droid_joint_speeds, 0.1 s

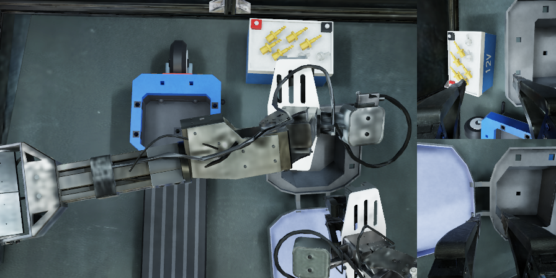R joints 9 -11 46 -40 48 27, 52 -166 96, 44 30 -85, 87 9 48, 25. L joints 12 38 -37 28 66 4, 214 -108 162, 49 -29 -82, -87 -8 -49, 60. Camera 9 18 883, 19 1 -98, 2 -100 -1

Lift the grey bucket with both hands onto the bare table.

[-0.01, 0.01, 0.01, -0.01, -0.02, 0.01, 0.62, -0.02, 0.00, 0.00, 0.00, 0.00, -0.01, 0.12]
